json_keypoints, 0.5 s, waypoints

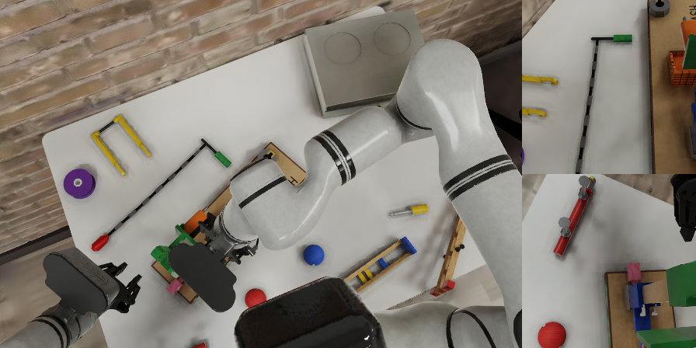R 248 47 175, 8 22 -97, 91 38 16, 28. L 264 209 138, 31 -39 -87, -88 -47 -11, 25. Camera 116 27 990, 25 -11 -96, -39 -92 0
{"right": {"points": [238.0, 20.9, 291.5, 226.5, 38.2, 171.0, 269.8, 56.3, 178.8]}, "left": {"points": [226.4, 255.8, 241.7, 243.9, 198.7, 135.2, 283.4, 219.6, 140.0]}}

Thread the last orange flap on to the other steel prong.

{"right": {"points": [237.1, 21.8, 292.5, 220.0, 37.7, 171.1, 274.3, 60.2, 181.0]}, "left": {"points": [226.4, 255.7, 241.7, 244.0, 198.4, 135.3, 283.3, 219.3, 140.0]}}
